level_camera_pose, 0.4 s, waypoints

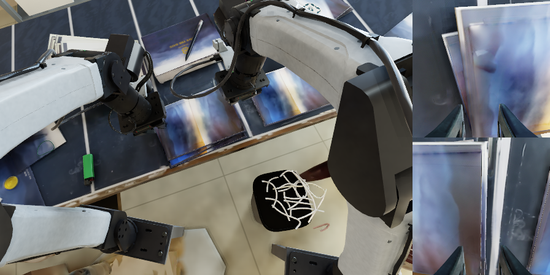R 28 496 296, -13 99 4, 92 11 37, 29. L -168 509 234, 15 99 5, 94 -16 30, 29. Camera 562, -8 93 36, 100 9 0
R507624324487599504592511537029 L458627309515599505594484530029

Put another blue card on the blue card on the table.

R505624325489599508593507535030 L458628308516598508592482534029
